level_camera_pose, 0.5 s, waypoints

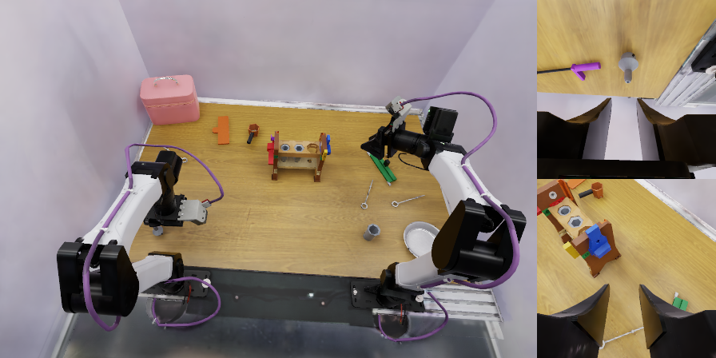R 312 638 551, -66 37 65, 70 0 71, 39. L -314 750 342, -17 98 1, 1 1 -100, 32. Camera 843, 1 84 54, 100 -2 0
R578660388434537565570500571039 L422687336483598501501501400032

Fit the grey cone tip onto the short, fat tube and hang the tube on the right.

R578660388434537565570500571040 L421689334483598500499500400031
